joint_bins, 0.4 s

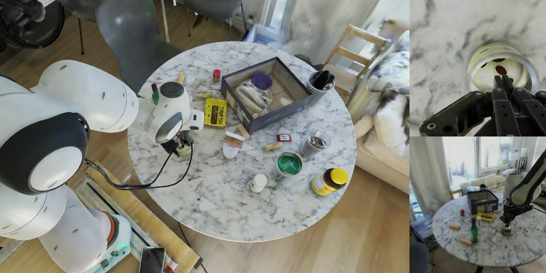R joints -4 5 8 -151 -3 156 17, 428 31 59, 0 -1 -100, 19 98 -1, 6. Camera 161 -306 933, 35 29 -89, 64 -77 0

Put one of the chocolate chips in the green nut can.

128 131 128 129 128 129 127 57
